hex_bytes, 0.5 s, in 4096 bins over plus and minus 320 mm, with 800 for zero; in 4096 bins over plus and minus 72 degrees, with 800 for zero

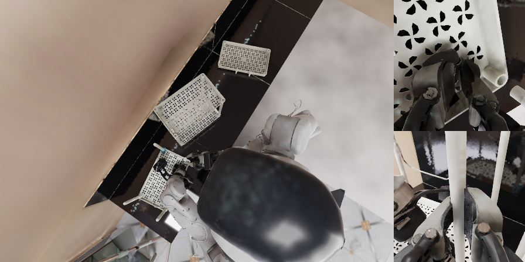R -54 977 45, -99 -11 -4, -4 1 100, 10. L -85 1150 24, 6 86 51, 63 -43 65, 2. Camera 1196, 0 98 18, 100 0 0

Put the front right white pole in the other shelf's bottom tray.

83D80180B80081F809FFF8478297E07EC82D814F71
